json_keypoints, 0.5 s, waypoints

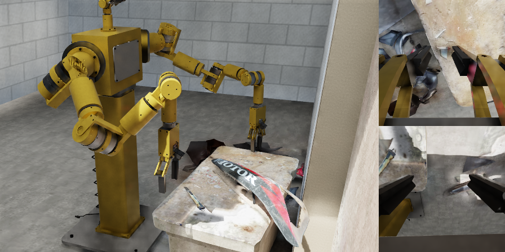R 425 -470 184, -2 0 -100, -2 -100 0, 91. L 568 353 21, 2 -1 -100, -43 -90 1, 39. Camera 941 -1677 886, -32 88 -34, 94 34 0
{"right": {"points": [427.8, -470.7, 303.5, 426.5, -414.8, 183.8, 424.0, -525.7, 183.4]}, "left": {"points": [565.9, 354.2, 141.1, 555.3, 325.8, 21.3, 580.6, 379.3, 21.0]}}

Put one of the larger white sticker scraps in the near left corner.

{"right": {"points": [427.7, -470.6, 303.5, 426.6, -414.8, 183.7, 424.0, -525.7, 183.4]}, "left": {"points": [564.9, 353.0, 135.2, 554.7, 325.7, 15.2, 579.3, 378.7, 15.3]}}
